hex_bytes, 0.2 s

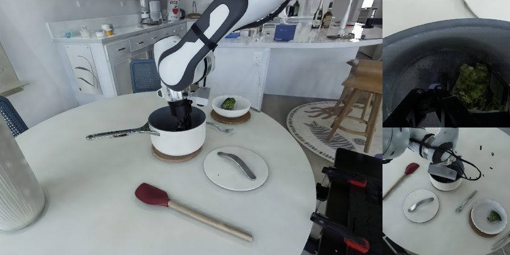R -18 413 587, 17 98 -12, -14 -10 -99, 57. Camera 445, -1 51 86, 100 2 0

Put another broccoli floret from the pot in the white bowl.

8067FF80480080080057E
